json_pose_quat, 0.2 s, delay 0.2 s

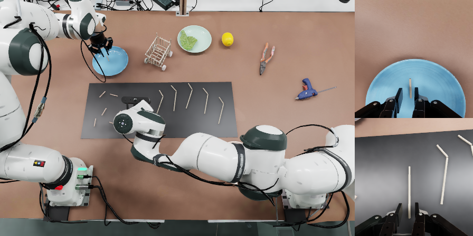R 283 215 29, 44 -2 -90, -3 -100 0, 27. L 647 442 46, 0 0 -100, 45 -89 0, 25. Camera -105 33 1017, 36 0 -93, 1 -100 0
{"right": {"position": [0.283, 0.215, 0.029], "rotation": [0.005, 0.974, -0.015, 0.226], "gripper": 0.027}, "left": {"position": [0.647, 0.442, 0.046], "rotation": [0.001, 0.973, 0.230, -0.001], "gripper": 0.025}}

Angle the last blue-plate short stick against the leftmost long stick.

{"right": {"position": [0.283, 0.215, 0.022], "rotation": [0.004, 0.974, -0.014, 0.225]}, "left": {"position": [0.647, 0.442, 0.037]}}
